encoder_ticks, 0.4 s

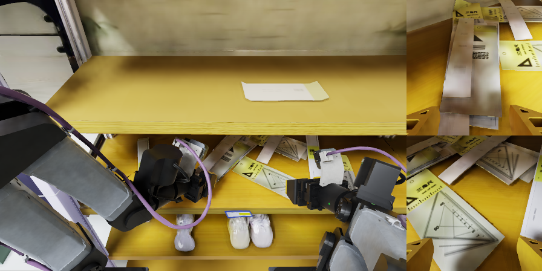R joints -31 37 1 -5 -39 -21, 222 -243 46, 83 23 -51, 20 -97 -11, 66. L joints -44 82 10 47 -7 -6, 251 16 57, 73 -53 -43, -57 -82 4, 53. Camera -155 6 526, 76 1 -65, 0 -100 -1
1690,2474,2063,1991,1607,1804,66,1547,2979,2157,2580,1964,1979,53

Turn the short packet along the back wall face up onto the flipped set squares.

1597,2543,2088,2072,1468,1696,67,1593,3051,2206,2591,2018,2011,54
